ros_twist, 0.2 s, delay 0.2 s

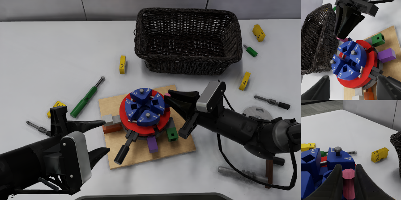R 318 -46 136, 54 83 -15, 84 -55 0, 13. L 186 93 220, 53 -66 -52, -77 -12 -63, 43. Camera -9 9 698, 50 -1 -87, -1 -100 1

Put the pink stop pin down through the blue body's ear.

right_twist: {linear: {x: 0.007, y: -0.007, z: 0.003}, angular: {x: 0.00, y: 0.00, z: 0.00}}
right_gripper: {position: 0.000}
left_twist: {linear: {x: 0.009, y: 0.004, z: -0.006}, angular: {x: 0.00, y: 0.01, z: 0.04}}
left_gripper: {position: 0.044}
